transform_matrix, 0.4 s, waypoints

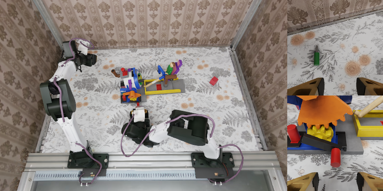R 249 53 47, 95 7 -30, 7 -100 0, 41. L 557 331 143, 73 -24 -64, -30 -95 2, 35. Camera -158 1 948, 49 3 -87, 0 -100 -3
right matrix: 0.303 0.074 0.950 0.249 0.023 -0.997 0.070 0.053 0.953 0.001 -0.304 0.047; gripper: 0.041
left matrix: 0.614 -0.299 0.730 0.557 -0.175 -0.954 -0.243 0.331 0.769 0.021 -0.638 0.143; gripper: 0.035

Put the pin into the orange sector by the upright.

right matrix: 0.301 0.071 0.951 0.249 0.023 -0.997 0.068 0.053 0.953 0.001 -0.302 0.047; gripper: 0.042
left matrix: 0.629 -0.248 0.737 0.584 -0.155 -0.969 -0.194 0.360 0.762 0.008 -0.648 0.078; gripper: 0.034
